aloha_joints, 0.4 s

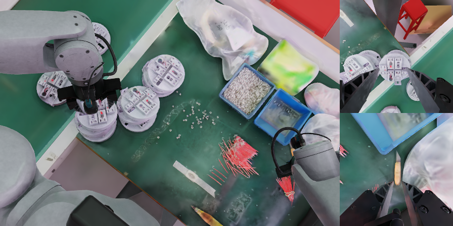R joints 5 -42 -47 -100 81 47 -10, 398 -257 22, 19 -13 -97, 80 -55 23, 18. L joints 26 0 -2 -130 -1 -1 -76, 178 254 126, -25 -17 -96, -77 64 9, 60. Camera 149 -3 965, 15 12 -98, 61 -79 0
[0.453, -0.006, -0.028, -2.276, -0.019, -0.018, -1.332, 0.73, 0.084, -0.738, -0.817, -1.739, 1.414, 0.814, -0.171, 0.22]

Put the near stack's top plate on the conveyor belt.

[0.453, -0.006, -0.028, -2.276, -0.019, -0.018, -1.332, 0.73, 0.115, -0.778, -0.881, -1.730, 1.456, 0.769, -0.179, 0.21]
